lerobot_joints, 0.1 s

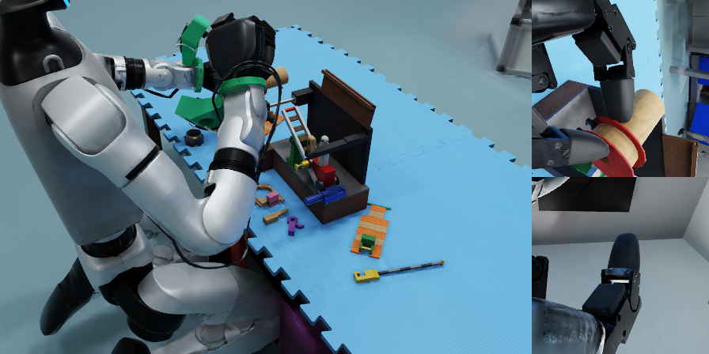R joints -25 -35 32 -22 -70 -3 -31, 300 8 294, 81 52 -28, -19 67 72, 53, tips 3 53 128, 0 116 121, -42 46 51. L joints -22 38 -26 28 -56 -2 -11, 368 122 174, 11 -97 20, -99 -11 0, 17, tips -4 -77 127, -5 -101 122, -46 -48 60. Camera -94 -681 655, 41 67 -62, 85 -53 0
{"right_j1.pos": -24.9, "right_j2.pos": -34.8, "right_j3.pos": 31.7, "right_j4.pos": -21.6, "right_j5.pos": -69.6, "right_j6.pos": -3.4, "right_j7.pos": -31.4, "right_grip.pos": 56, "right_thumb_x.pos": 2.6, "right_thumb_y.pos": 53.1, "right_thumb_z.pos": 127.9, "right_index_x.pos": -0.1, "right_index_y.pos": 116.2, "right_index_z.pos": 121.1, "right_middle_x.pos": -42.2, "right_middle_y.pos": 45.9, "right_middle_z.pos": 51.0, "left_j1.pos": -22.2, "left_j2.pos": 38.2, "left_j3.pos": -25.5, "left_j4.pos": 28.4, "left_j5.pos": -56.1, "left_j6.pos": -1.6, "left_j7.pos": -10.7, "left_grip.pos": 17, "left_thumb_x.pos": -4.1, "left_thumb_y.pos": -77.1, "left_thumb_z.pos": 126.5, "left_index_x.pos": -5.1, "left_index_y.pos": -100.8, "left_index_z.pos": 121.9, "left_middle_x.pos": -46.1, "left_middle_y.pos": -47.8, "left_middle_z.pos": 60.0}

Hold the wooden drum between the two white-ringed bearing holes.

{"right_j1.pos": -24.9, "right_j2.pos": -34.8, "right_j3.pos": 31.7, "right_j4.pos": -21.6, "right_j5.pos": -69.6, "right_j6.pos": -3.4, "right_j7.pos": -31.4, "right_grip.pos": 63, "right_thumb_x.pos": 2.7, "right_thumb_y.pos": 53.5, "right_thumb_z.pos": 127.9, "right_index_x.pos": -0.1, "right_index_y.pos": 116.1, "right_index_z.pos": 121.0, "right_middle_x.pos": -42.2, "right_middle_y.pos": 45.9, "right_middle_z.pos": 50.9, "left_j1.pos": -21.6, "left_j2.pos": 37.4, "left_j3.pos": -25.6, "left_j4.pos": 29.9, "left_j5.pos": -56.8, "left_j6.pos": -1.1, "left_j7.pos": -11.3, "left_grip.pos": 0, "left_thumb_x.pos": -4.1, "left_thumb_y.pos": -77.3, "left_thumb_z.pos": 126.4, "left_index_x.pos": -5.1, "left_index_y.pos": -100.8, "left_index_z.pos": 121.9, "left_middle_x.pos": -46.1, "left_middle_y.pos": -47.8, "left_middle_z.pos": 60.0}
